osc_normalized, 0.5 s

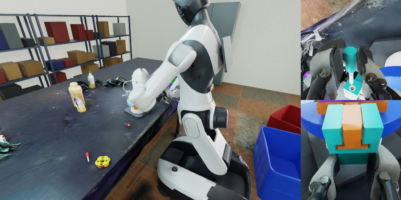R 324 23 67, 57 81 -14, 82 -58 -1, 34. L 228 93 125, -27 -39 -88, 52 71 -47, 14. Camera -279 985 684, 46 -75 -47, -85 -53 0

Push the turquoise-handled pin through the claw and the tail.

[0.000, 0.000, 0.000, 0.000, 0.000, 0.000, 1.00, 0.024, -0.043, -0.007, -0.009, 0.017, 0.024, 1.00]
